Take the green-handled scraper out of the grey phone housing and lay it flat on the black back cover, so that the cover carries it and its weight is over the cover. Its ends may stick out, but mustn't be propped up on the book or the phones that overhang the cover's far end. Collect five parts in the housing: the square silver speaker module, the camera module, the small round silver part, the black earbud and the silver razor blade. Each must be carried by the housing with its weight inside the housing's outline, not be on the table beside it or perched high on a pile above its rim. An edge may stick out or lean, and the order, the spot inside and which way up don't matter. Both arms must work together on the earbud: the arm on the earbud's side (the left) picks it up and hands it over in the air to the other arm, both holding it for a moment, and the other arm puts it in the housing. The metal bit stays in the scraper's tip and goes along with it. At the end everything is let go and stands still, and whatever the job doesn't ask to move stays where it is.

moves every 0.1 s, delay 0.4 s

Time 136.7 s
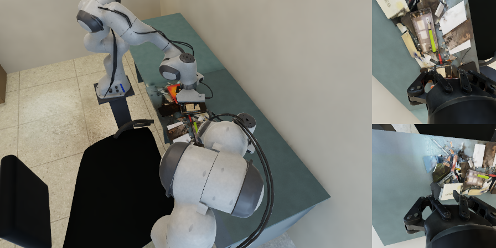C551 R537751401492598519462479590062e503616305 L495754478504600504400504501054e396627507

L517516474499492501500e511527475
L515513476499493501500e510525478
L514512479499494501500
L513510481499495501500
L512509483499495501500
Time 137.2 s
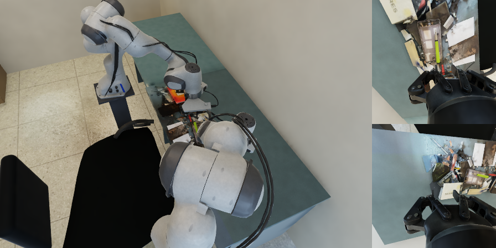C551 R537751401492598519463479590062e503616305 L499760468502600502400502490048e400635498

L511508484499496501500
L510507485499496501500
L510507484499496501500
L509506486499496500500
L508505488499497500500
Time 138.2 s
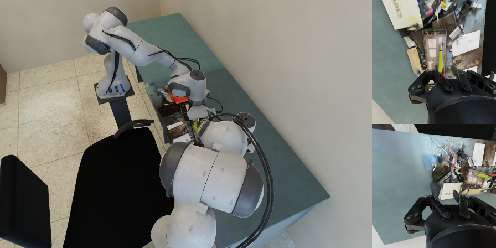C551 R537751401492598519463479590062e503616305 L503765461500600501401500483048e403642492

L504502496
L502501498
hold
hold
hold
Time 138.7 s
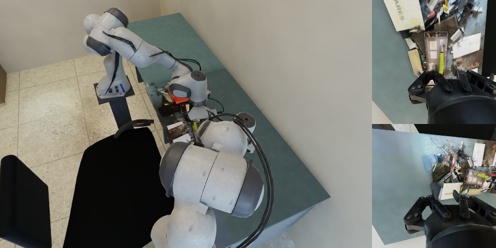C551 R537751401492598519463479590062e503616305 L504766459500600500402500482048e404643491

hold
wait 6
L500511500500500500482
L502522499500500500482
L502529499500500500486
L504532500
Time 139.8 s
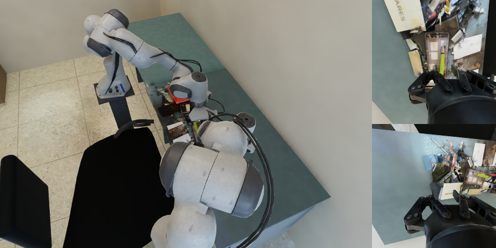C551 R537751401492598519463479590062e503616305 L505766459500600500402500481048e405644491

L507524500
L509515499501502497500
L509508498500503497500
L509504497500503497500
L508503498499503497470
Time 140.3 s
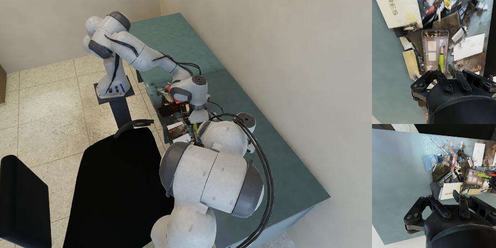C551 R537751401492598519463479590062e503616305 L503772459498600500402498479030e406646490

L508504499499503498470
L506504499500502498474
L505504500500502499484
L503504500500501499488
L501504500500501499488
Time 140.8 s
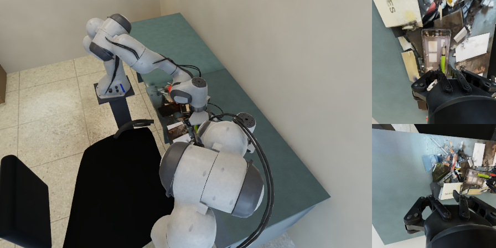C551 R537751401492598519463479590062e503616305 L504774459499600500402499480022e407648489

L500504501500500500488
L499504501
L499504501
L499504501
L499504501
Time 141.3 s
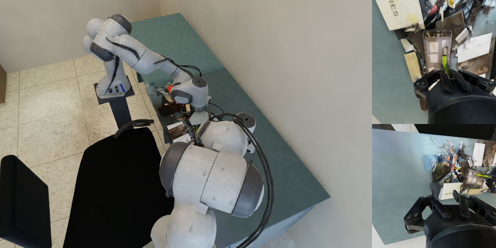C551 R537751401492598519463479590062e503616305 L505774458500600500402500482012e407648488

L499497501
L499489501
L496480503
L493471504
L490462506e480478509
L485454507e476473512
L482461507
L481471507
L482481508501500503490
L483487510502500503490
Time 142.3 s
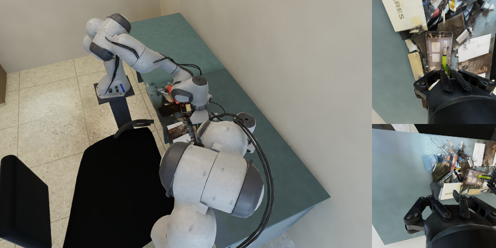C551 R537751401492598519463479590062e503616305 L507770458502600499402502482012e406647489

L485488510502500503490
L486487509502500503490
L487487507
L491490504
L494494502
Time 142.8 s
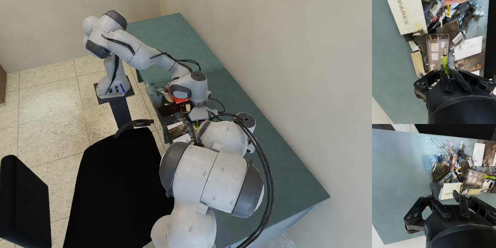C551 R537751401492598519463479590062e503616305 L506765458502600499402502482012e403644490

L497499501
hold
L501503499
L502503498
L503502498
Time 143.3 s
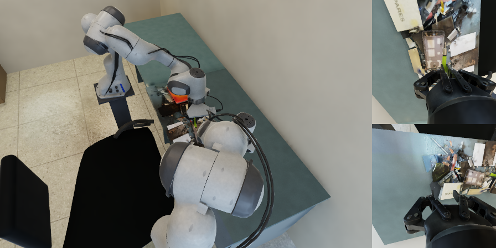C551 R537751401492598519463479590062e503616305 L502761460500600500401500483012e401641491

L503502499
L504502499
L504502499
L504502499
L504502499
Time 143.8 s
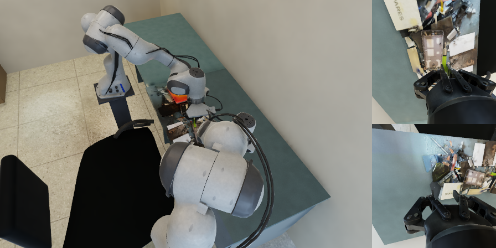C551 R537751401492598519463479590062e503616305 L501761460499600500402499482012e401641492

L504502499
L504501499
L503500499
L503500499
hold
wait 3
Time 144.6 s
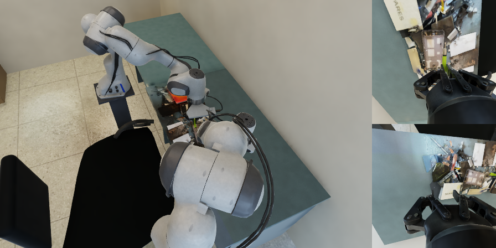C551 R537751401492598519463479590062e503616305 L502762460500600501402500482012e401642491

hold
hold
L498500499
hold
hold
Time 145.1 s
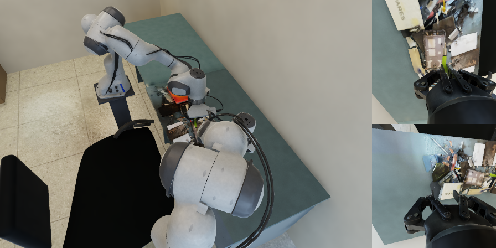C551 R537751401492598519463479590062e503616305 L502762460500600501402500482012e401641491

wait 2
L489501510499504500490
L478503520499509500490
L467504530499514500490
L466502529499514500490
L460500531499516501490
L458498534499517501490
L455498537499519500490
L460498532498516500490e481472527
L458499533498516501490e481472529
L457500534498517501490
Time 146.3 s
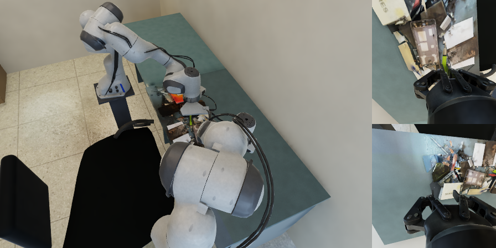C551 R537751401492598519463479590062e503616305 L495765468500600501400500494012e398637494

L455502537498518500490
L460502532498516500490
L458502533498516501490
L457503533498517501490
L455503535498518501490
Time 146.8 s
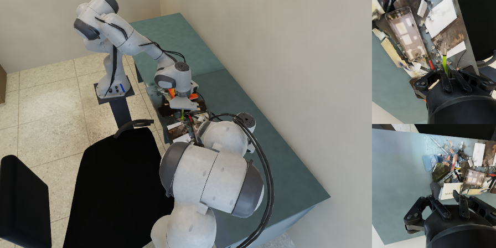C551 R537751401492598519463479590062e503616305 L484765478500600502401500512012e393630502

L459504530498516502490
L460507526498515502490e496483535
L465509523498513502490
L469511522499512501490
L475509518499510501490
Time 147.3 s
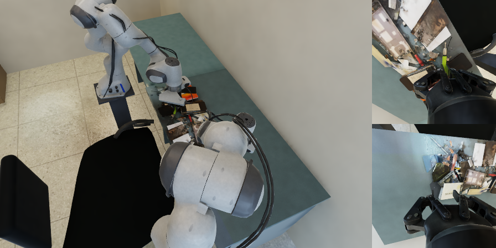C551 R537751401492598519463479590062e503616305 L474766489502600502404501529012e390623511

L481512514500507501490
L486513510500505501490
L490515508500504501490
L492513507500503500490
L494513508
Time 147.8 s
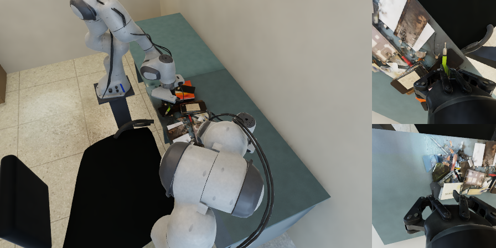C551 R537751401492598519463479590062e503616305 L465768495501600500408500539012e390619519

L495514509
L495516509
L496517510502503500490
L497514510502503500490
L498510509502502499490
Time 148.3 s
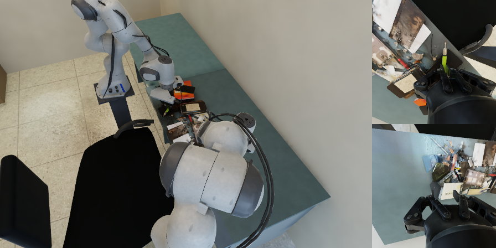C551 R537751401492598519463479590062e503616305 L464771495500600499409500541012e392619518

L500507507
L499506507
L499506507
L498506507502503500490
L498506507502502500490
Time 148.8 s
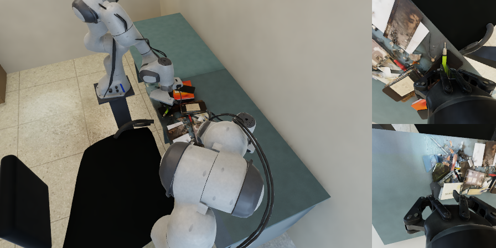C551 R537751401492598519463479590062e503616305 L463774496499600499409500541012e393621516

L498505507
L499505506
L499504506
L498503506
L498503506
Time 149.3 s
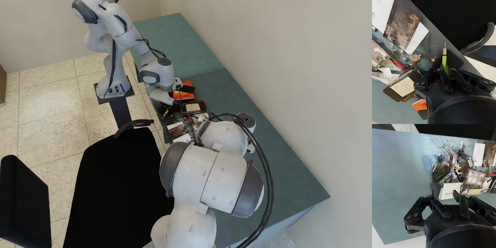C551 R537751401492598519463479590062e503616305 L463774496500600498409501542012e393621515

L498503506
L498503506
L498503506
L498503506
L498503506
L498503506
L498503506
L498503506501500500514
L498503506501500500508
L498503506502500500508
L499502503
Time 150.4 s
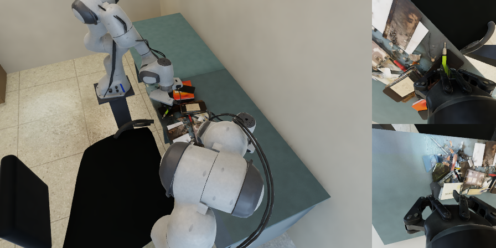C551 R537751401492598519463479590062e503616305 L463775496500600499410501543012e392621515

hold
L499498497
L499498496
L499498496
L499498496
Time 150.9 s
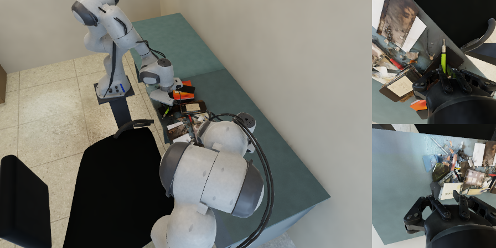C551 R537751401492598519463479590062e503616305 L463776498500600501410500543020e392622513

L499498496
L499498497
L500486497
L501474497499500500500
L510474489499508501500
L514481481498514503500
L521491477498520504500
L531495476500525504500
L537498476501527503500
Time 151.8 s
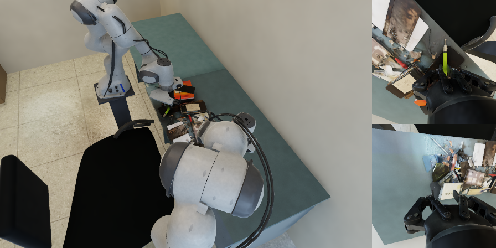C551 R537751401492598519463479590062e503616305 L465772497503600502411502545020e391621514

L541501477502528503500
L543503477503528502500
L542505477503527502500e518526464
L532505483503520502500e514522470
L529506485502517503500
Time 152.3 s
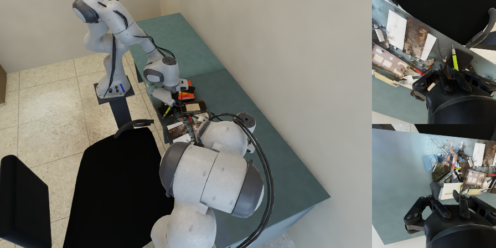C551 R537751401492598519463479590062e503616305 L473767487502600498425503567020e393621515

L526506487502516503500
L525505488501515503500
L523503490500513503500
L518506493500509502500
L513508496500506502500
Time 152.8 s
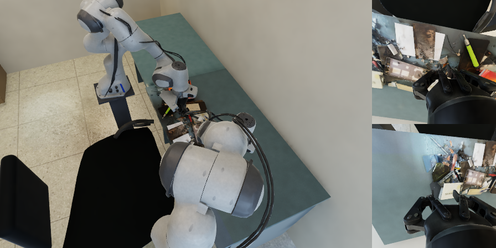C551 R537751401492598519463479590062e503616305 L484767479502600500447501585020e398627507

L509511498500504503500
L508511499500503503500
L508511499499503503500
L509510499499502502500
L508508500499502502500
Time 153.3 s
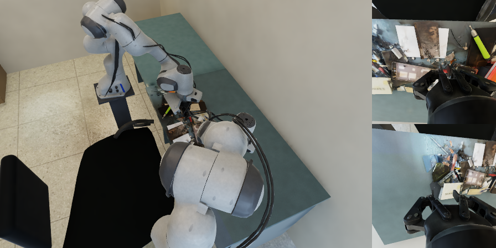C551 R537751401492598519463479590062e503616305 L489769475502600501459500591020e401631503

L508505500
L508502500
L508501500
L507500500
L507500501
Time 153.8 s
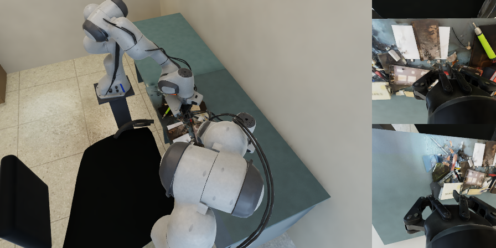C551 R537751401492598519463479590062e503616305 L490773474501600501461499592020e403633501

L505500501
L503500501
hold
hold
L498500499
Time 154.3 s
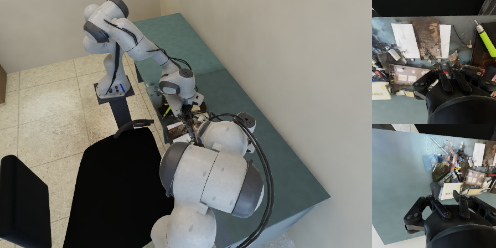C551 R537751401492598519463479590062e503616305 L491773474501600501462500592020e404634500

hold
hold
hold
hold
L498503503
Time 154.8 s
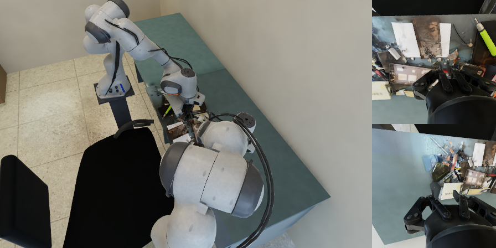C551 R537751401492598519463479590062e503616305 L492773474500600500462500592020e405635500

L496506505
L495507506
L495509505
L497510505
L498511504
L500508504
L502507503
L503506503
